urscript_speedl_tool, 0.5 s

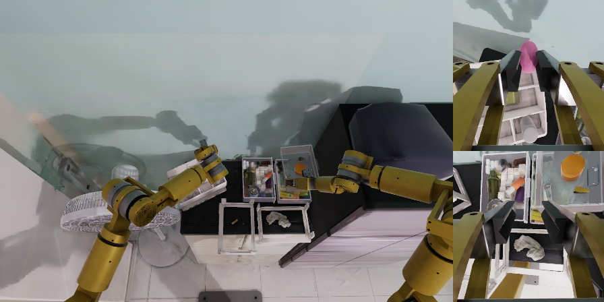R 279 1040 449, -16 90 41, 99 15 5, 34. L -72 1091 618, -3 86 50, 94 -14 31, 17. Camera 1273, 1 87 50, 100 -1 0

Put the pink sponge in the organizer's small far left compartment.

speedl(in_tool([0.000, 0.000, 0.000, 0.00, 0.00, 0.00]), a=5) # right
rq_move(159) # right
speedl(in_tool([-0.032, -0.116, -0.027, 0.18, -0.45, -0.26]), a=5) # left
rq_move(213) # left
